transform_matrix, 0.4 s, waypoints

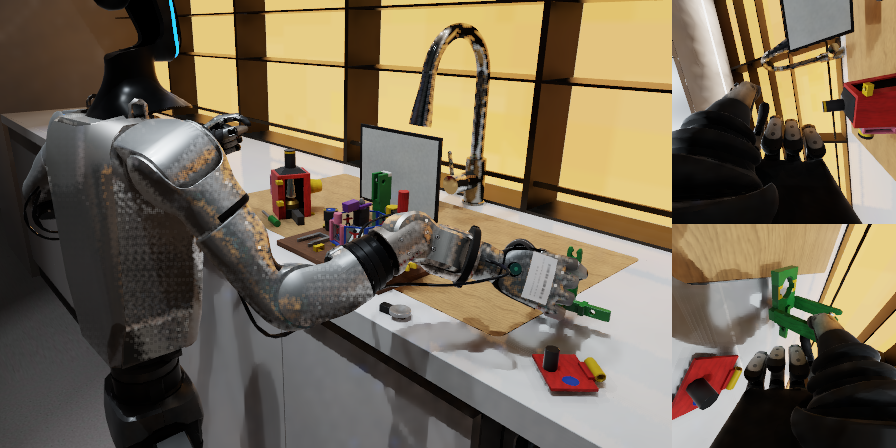R 413 -344 80, 93 17 -33, -16 99 7, 17, tips -5 -80 141, -4 -112 141, 3 -82 91, 19 -84 92, 32 -91 85. L 318 246 206, 61 -71 34, 69 69 21, 17, tips -2 87 136, -1 119 138, 6 89 85, 19 95 84, 32 100 78. Camera -221 -670 378, 60 73 -33, 77 -64 0
right matrix: -0.339 -0.158 0.927 0.413 0.009 0.985 0.171 -0.344 -0.941 0.066 -0.333 0.080; gripper: 0.017; thumb: -0.005 -0.080 0.141; index: -0.004 -0.112 0.141; middle: 0.003 -0.082 0.091; ring: 0.019 -0.084 0.092; little: 0.032 -0.091 0.085
left matrix: 0.389 0.689 0.611 0.318 -0.108 0.693 -0.713 0.246 -0.915 0.212 0.344 0.206; gripper: 0.017; thumb: -0.002 0.087 0.136; index: -0.001 0.119 0.138; middle: 0.006 0.089 0.085; ring: 0.019 0.095 0.084; little: 0.032 0.100 0.078

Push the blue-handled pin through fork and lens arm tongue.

right matrix: -0.318 -0.588 0.744 0.376 -0.141 0.805 0.576 -0.270 -0.938 0.078 -0.339 0.187; gripper: 0.000
left matrix: 0.390 0.689 0.612 0.318 -0.106 0.693 -0.713 0.246 -0.915 0.213 0.344 0.206; gripper: 0.020; thumb: -0.001 0.087 0.136; index: -0.001 0.118 0.138
